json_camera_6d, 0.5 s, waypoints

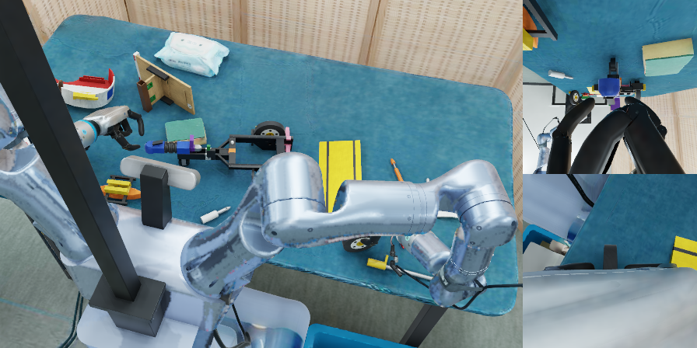R 215 126 1129, -53 58 61, -20 -79 58, 30, tips -8 97 115, -25 120 141, -25 80 84, -39 82 69, -57 80 62. L -292 -82 1254, 83 39 41, 9 -80 59, 34, tips 27 92 117, 56 119 141, 46 80 85, 53 84 62, 67 80 48. Camera 1058, 1 -59 -80
{"right": {"position": [0.215, 0.126, 1.129], "rotation": [-0.822, -0.184, -0.539, -0.201, -0.791, 0.577], "gripper": 0.030, "thumb": [-0.008, 0.097, 0.115], "index": [-0.025, 0.120, 0.141], "middle": [-0.025, 0.080, 0.084], "ring": [-0.039, 0.082, 0.069], "little": [-0.057, 0.080, 0.062]}, "left": {"position": [-0.292, -0.082, 1.254], "rotation": [-0.557, 0.448, 0.699, 0.092, -0.804, 0.588], "gripper": 0.034, "thumb": [0.027, 0.092, 0.117], "index": [0.056, 0.119, 0.141], "middle": [0.046, 0.080, 0.085], "ring": [0.053, 0.084, 0.062], "little": [0.067, 0.080, 0.048]}}

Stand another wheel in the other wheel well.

{"right": {"position": [0.211, 0.131, 1.137], "rotation": [-0.824, -0.181, -0.537, -0.203, -0.790, 0.578], "gripper": 0.020, "thumb": [-0.007, 0.098, 0.113], "index": [-0.025, 0.117, 0.140], "middle": [-0.025, 0.080, 0.084], "ring": [-0.039, 0.082, 0.069], "little": [-0.057, 0.080, 0.062]}, "left": {"position": [-0.292, -0.082, 1.254], "rotation": [-0.557, 0.446, 0.701, 0.094, -0.804, 0.587], "gripper": 0.041, "thumb": [0.027, 0.092, 0.117], "index": [0.056, 0.119, 0.141], "middle": [0.046, 0.080, 0.085], "ring": [0.053, 0.084, 0.062], "little": [0.067, 0.080, 0.048]}}
